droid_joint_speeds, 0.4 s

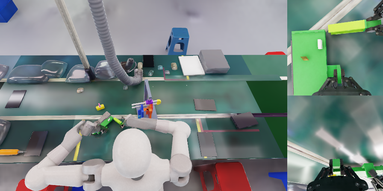R joints 65 13 -80 -94 -64 -56 58, 398 117 57, 29 33 -90, -77 63 -1, 15. L joints -30 79 44 -122 -70 57 -5, 365 251 55, 34 -29 -90, -64 -77 0, 8. Camera -97 -16 1244, 55 -3 -84, -4 -100 2

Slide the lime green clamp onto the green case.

[0.03, -0.05, 0.00, 0.08, -0.01, -0.02, -0.03, 1.00, 0.00, 0.00, 0.00, 0.00, 0.00, 0.00, 0.00, 1.00]
